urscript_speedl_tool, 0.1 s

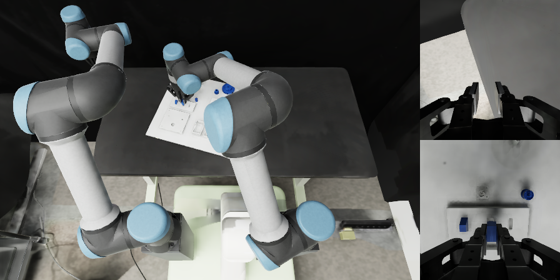R -148 971 716, 1 100 -1, 95 -1 -30, 11. L -511 890 830, -1 100 0, 95 1 -30, 21. Camera 1025, -2 89 46, 100 2 0

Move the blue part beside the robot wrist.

speedl(in_tool([0.005, -0.005, 0.015, 0.00, 0.00, 0.00]), a=5) # right
rq_move(255) # right
speedl(in_tool([0.000, 0.000, 0.000, 0.00, 0.00, 0.00]), a=5) # left
rq_move(193) # left
